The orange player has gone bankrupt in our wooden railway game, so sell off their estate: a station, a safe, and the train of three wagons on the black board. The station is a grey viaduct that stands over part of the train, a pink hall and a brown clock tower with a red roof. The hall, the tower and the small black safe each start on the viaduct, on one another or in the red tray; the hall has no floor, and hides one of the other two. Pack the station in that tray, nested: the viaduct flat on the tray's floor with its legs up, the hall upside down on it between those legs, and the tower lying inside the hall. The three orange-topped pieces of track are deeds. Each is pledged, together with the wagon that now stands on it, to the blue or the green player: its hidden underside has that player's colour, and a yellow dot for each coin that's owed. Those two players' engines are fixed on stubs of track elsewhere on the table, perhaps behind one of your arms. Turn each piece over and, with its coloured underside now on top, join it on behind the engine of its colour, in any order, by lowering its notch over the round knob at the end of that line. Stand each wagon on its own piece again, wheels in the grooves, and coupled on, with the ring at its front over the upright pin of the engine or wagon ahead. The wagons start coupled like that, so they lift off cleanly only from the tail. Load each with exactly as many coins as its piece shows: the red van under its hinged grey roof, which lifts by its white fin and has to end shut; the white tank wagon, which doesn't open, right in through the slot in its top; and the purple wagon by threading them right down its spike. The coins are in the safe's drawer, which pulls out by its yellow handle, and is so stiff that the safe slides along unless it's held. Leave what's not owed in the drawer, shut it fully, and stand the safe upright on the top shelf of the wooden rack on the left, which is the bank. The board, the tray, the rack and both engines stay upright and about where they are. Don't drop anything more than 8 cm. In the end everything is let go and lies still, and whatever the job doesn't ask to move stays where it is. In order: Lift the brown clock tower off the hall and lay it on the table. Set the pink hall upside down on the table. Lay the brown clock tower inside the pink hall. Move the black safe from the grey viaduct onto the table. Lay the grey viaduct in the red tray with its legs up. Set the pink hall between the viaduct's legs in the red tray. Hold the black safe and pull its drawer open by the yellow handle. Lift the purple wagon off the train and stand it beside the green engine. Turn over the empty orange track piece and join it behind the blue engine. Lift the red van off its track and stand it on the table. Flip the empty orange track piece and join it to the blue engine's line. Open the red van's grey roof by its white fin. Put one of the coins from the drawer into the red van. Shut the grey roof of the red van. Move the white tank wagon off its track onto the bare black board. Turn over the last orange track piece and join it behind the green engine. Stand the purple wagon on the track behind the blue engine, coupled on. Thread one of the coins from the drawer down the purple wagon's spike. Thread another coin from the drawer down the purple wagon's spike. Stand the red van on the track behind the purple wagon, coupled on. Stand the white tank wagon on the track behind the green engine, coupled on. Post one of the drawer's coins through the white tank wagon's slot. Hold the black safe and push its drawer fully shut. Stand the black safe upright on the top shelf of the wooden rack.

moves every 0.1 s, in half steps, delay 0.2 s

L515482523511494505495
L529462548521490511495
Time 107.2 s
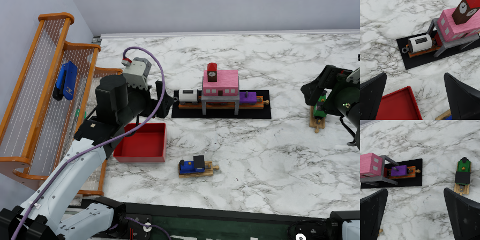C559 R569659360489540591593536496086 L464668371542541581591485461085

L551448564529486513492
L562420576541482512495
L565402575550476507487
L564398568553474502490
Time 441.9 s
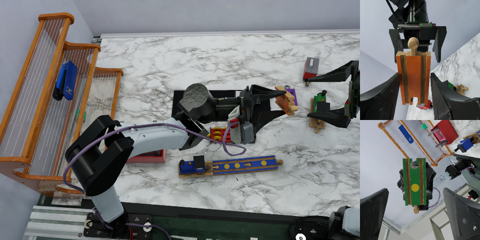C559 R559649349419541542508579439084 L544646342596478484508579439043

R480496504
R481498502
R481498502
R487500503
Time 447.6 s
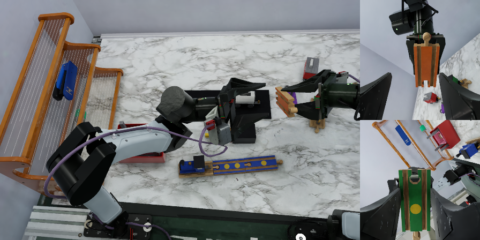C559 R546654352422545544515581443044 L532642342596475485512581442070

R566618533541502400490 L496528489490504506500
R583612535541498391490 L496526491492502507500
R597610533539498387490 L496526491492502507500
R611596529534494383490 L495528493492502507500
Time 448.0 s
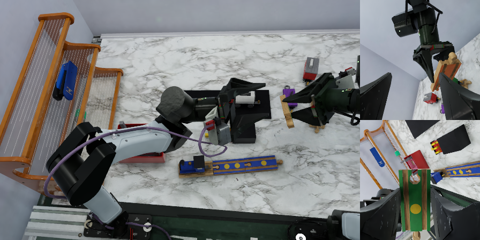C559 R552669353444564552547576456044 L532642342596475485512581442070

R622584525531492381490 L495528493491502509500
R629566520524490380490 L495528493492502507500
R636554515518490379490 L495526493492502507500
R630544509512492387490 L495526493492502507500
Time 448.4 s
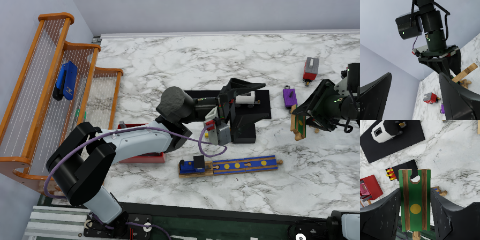C559 R565683354478578558581548467044 L532642342596475485512581442070

R622536507507492396490 L495526493492502507500
R589546509505496424490 L495526493492502507500
R561558513503500450490 L495526493492502507500
R537544516504502470490 L496522494492502507500
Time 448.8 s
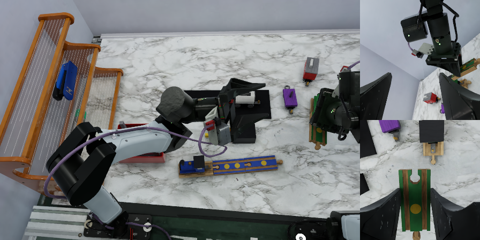C559 R579691352509580559596508475044 L532643342596475485512581442070

R523524521505502480490 L498510495494502504500
R513500522510502489490 L498504495
R507490521513502493490 L498500495
R506494514510502494490 L497500496
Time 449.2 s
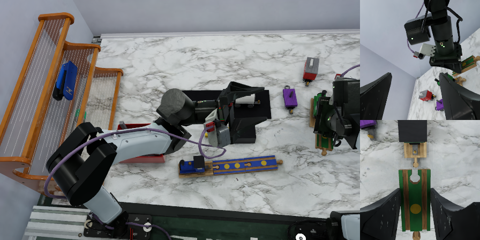C559 R582696352515580559597499476044 L532646342596477485510579440070

R507496513507504495490
R505496512507504495490
R505496512505502494490 L499498497
R507496513505502494490 L500498496
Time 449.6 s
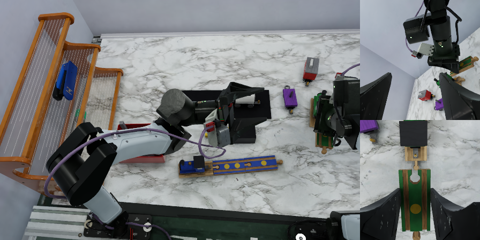C559 R582696353515579560597500476044 L532646342596477485509579439070

R507496513505502494490 L500498496
R505496512507504495490
R505496512505504494490
R507496513507504495490
R507496513505502494490
R507496513505502494490
R507496513505504494490
R507496513505504494490
R507496513507504495490
R507496513505504494490
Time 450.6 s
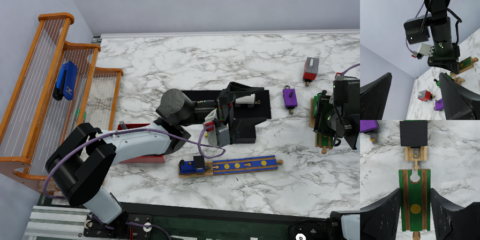C559 R582696353515579560597500476044 L531646341596477485509579439070

R508518515507502495490
R509534518508500497490
R509538518506500496490
R508540520506500496490
R507534521506500496490
R508532520506500496490
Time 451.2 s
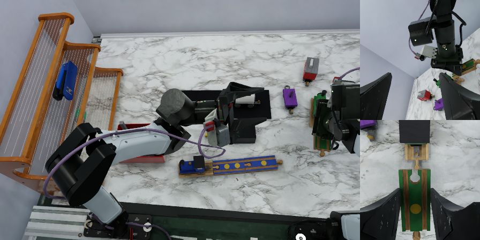C559 R581701353514579560597500477044 L531646341596477486509579439070

R507526517506502496490
R509522518507502495490
R507520517507502495490
R508524515504502496490
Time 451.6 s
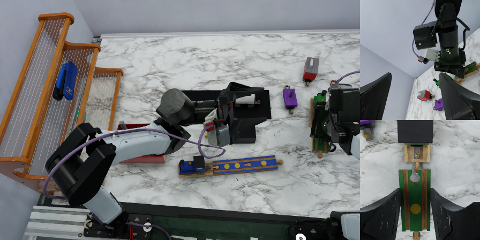C559 R581705353513578561598501478044 L531646341596477485509579439070

R509524513504502496490
R510520512503502495490
R508514511504502496490
R507508513504502496490
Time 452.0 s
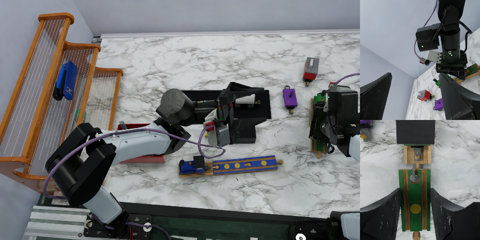C559 R581707354513578561598501478044 L531646341596477485509579439070

R507506508
R505504503502504496490
R505506503
R505506503
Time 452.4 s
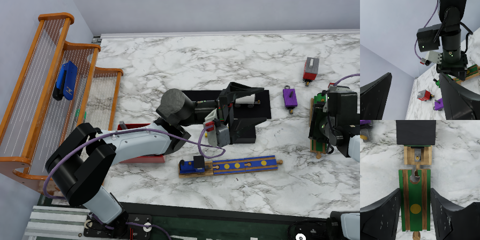C559 R581708354513578561598501478044 L531646341596477485509579439070

R510506503
R510506503
R510506503
R507506504
R508506502
R510504503
R510504503
R509504504
R507504504
R509504504
R509504504
R511500505502506492490
R514498507503508490490
R514498507503508490490
R513498506503508490490
R506500505501504494490
R503500504
R503500504
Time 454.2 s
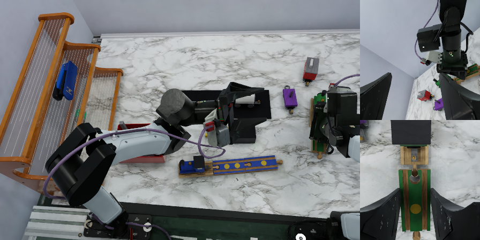C559 R582707354516578561597498477044 L531646341596477485509579439070

R503500504
R503500504
R503500504
R504500504
R504502504
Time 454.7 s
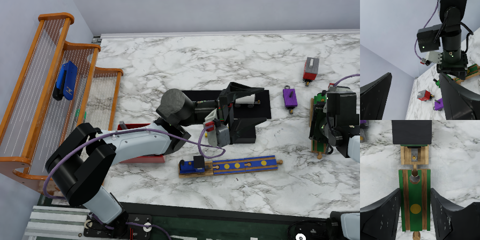C559 R582707354516577561597498477044 L531646341596477485509579439070

R504502504
R503502504
R503500504
R502500505
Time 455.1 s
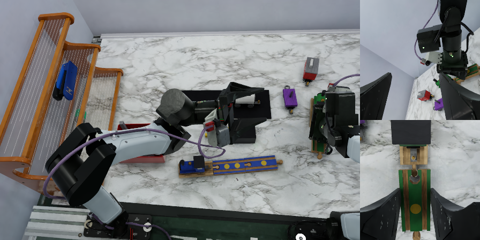C559 R583707354517577561597497476044 L531646341596477485509579439070

R502500505
R502500505
R500500504
R502506505
R501512507503500499490
R501516507
R502520505
R502522505
R501522507
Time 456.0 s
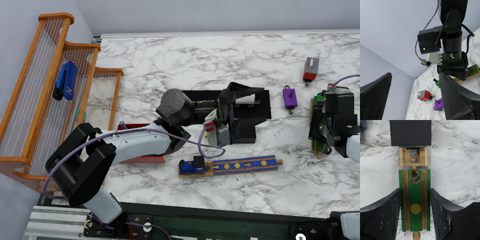C559 R583709354518577561597497476044 L531646341596477485509579439070

R501514507
R502516505
R503518504
R503518504
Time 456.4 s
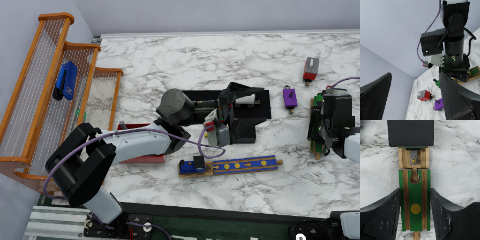C559 R583711355518577561597497476044 L531646341596477485509579439070

R501514503
R501506503
R502504501
R502504496
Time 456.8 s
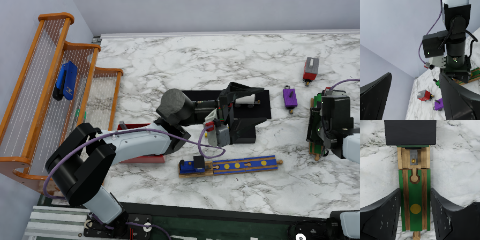C559 R582713355518577561597497476044 L531646341596477485509579439070

R502504496
R503504499
hold
hold
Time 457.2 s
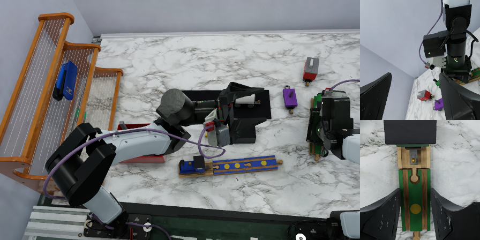C559 R582714355518577561597497476044 L531646341596477485509579439070

R503502499500500500519
R503502499500500500519
R503502499500500500519
hold
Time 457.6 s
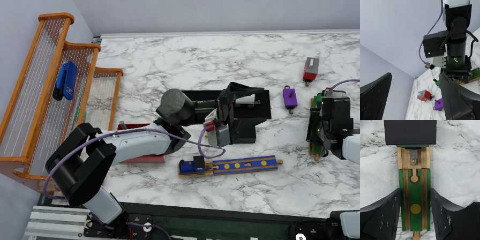C559 R582714355518577561597497476059 L531646341596477485509579439070

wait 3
R502478501503502499500
R504456502506504496500
R502432492505502498500
R497410483505502498500
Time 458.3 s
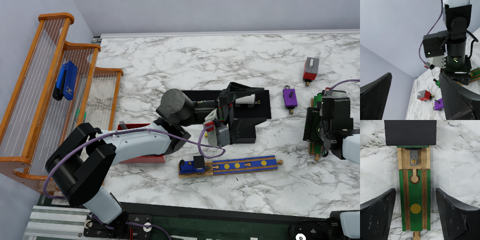C559 R583713355518577561597496476061 L531646341596477485509579439070

R482396500499494502500
R467394517488488505500
R454404555478482504500
R445416582472478506500
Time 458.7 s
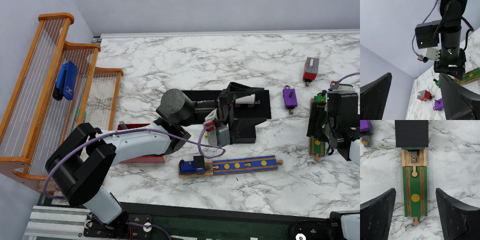C559 R582699356518574565597497477061 L531646341596477485509579439070

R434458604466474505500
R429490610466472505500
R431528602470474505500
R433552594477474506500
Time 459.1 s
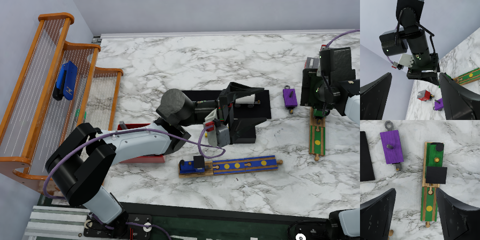C559 R574688376511580559599497486061 L531646341596477485509579439070

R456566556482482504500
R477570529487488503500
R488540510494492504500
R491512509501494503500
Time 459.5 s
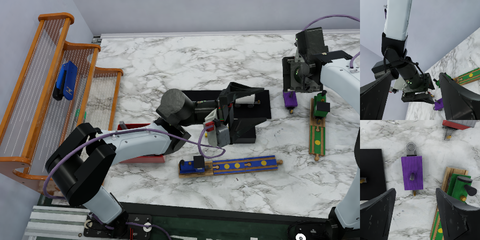C559 R568699387506587549600497494061 L531646341596477485509579439070

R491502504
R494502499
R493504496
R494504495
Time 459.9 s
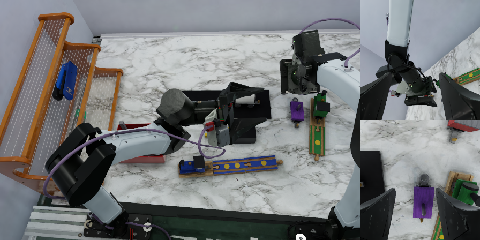C559 R568700388505586550600497494061 L531646341596477485509579439070

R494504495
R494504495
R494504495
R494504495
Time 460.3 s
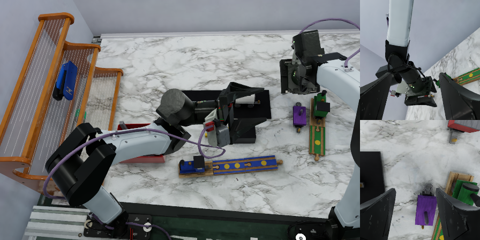C559 R567701388505586550600497495061 L531646341596477485509579439070

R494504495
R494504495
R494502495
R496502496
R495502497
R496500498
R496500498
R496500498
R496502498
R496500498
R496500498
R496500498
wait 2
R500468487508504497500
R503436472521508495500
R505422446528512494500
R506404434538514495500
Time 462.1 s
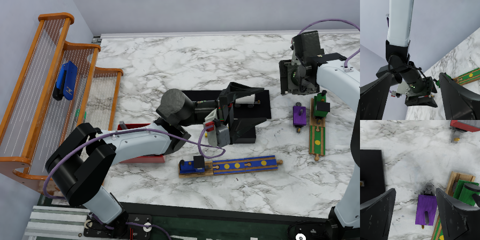C559 R567701386504587550600497496061 L531646341596477485509579439070

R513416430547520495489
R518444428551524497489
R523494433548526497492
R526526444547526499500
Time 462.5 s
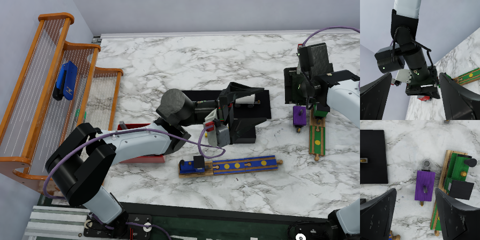C559 R567692372508578563600495492052 L531646341596477485509579439070

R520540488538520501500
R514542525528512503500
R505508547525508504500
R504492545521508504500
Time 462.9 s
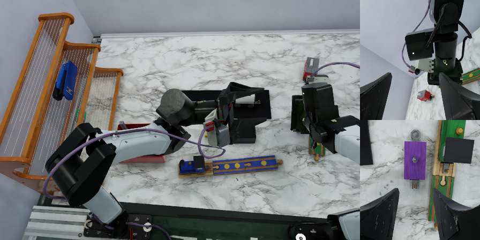C559 R570702361513571570599495486051 L531646341596477485509579439070

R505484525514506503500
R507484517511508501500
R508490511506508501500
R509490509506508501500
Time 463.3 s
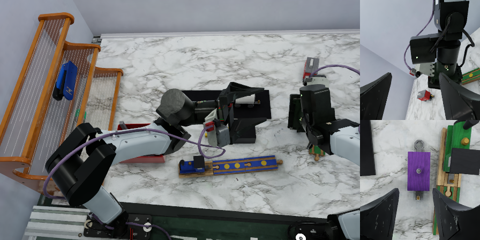C559 R569702365513567573599497486051 L531646341596477485509579439070

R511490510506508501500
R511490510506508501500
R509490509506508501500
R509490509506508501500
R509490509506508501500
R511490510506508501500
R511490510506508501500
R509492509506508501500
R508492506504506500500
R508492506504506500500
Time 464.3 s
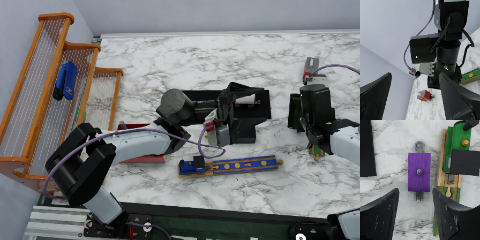C559 R569702365513566574599497486051 L531646341596477485509579439070

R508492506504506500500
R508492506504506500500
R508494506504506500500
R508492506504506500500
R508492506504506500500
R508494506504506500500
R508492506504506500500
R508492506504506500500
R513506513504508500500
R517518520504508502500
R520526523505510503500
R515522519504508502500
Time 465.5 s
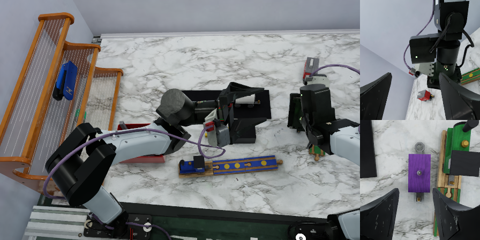C559 R569702366513566574599498485051 L531646341596477485509579439070

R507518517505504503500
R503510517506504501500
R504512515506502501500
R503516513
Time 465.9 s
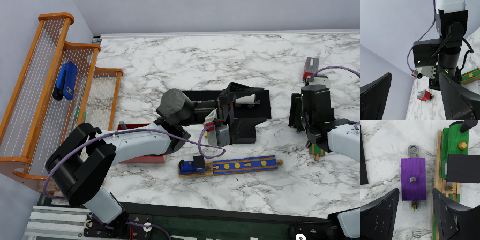C559 R571706368515566574598497482051 L531646341596477485509579439070

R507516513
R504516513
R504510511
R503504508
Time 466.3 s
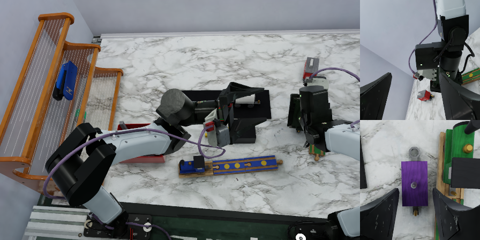C559 R571709370515565574598498482051 L531646341596477485509579439070

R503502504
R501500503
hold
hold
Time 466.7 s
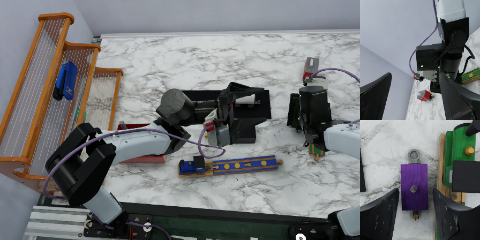C559 R571709370515565575598498481051 L531646341596477485509579439070

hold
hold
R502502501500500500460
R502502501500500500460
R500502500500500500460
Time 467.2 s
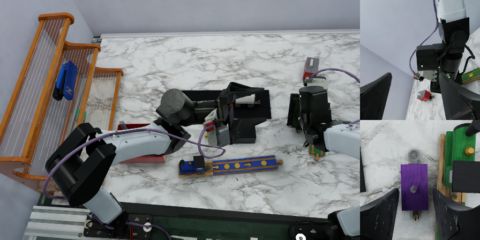C559 R571709370515565575598498481040 L531646341596477485509579439070

R500502500500500500463
R500502500500500500463
R500502500498500499463
R500476504503500499490 L487486527487488503500
